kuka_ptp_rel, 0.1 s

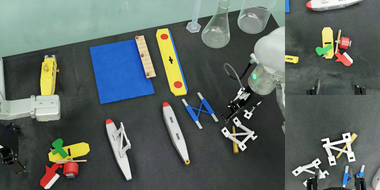R joints 95 48 -120 -79 -55 -57 18, 459 -267 47, 5 13 -99, -27 96 11, 69. L joints -69 50 75 -84 -1 26 -79, 453 250 96, 1 -21 -98, -100 -2 0, 71. Camera 98 64 821, 51 -12 -85, -23 -97 0

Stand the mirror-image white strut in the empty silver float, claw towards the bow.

R: PTP_REL {A1 1.12, A2 -0.20, A3 -1.79, A4 -0.61, A5 -1.30, A6 0.55, A7 -1.64}
R: GRIP(70.6)
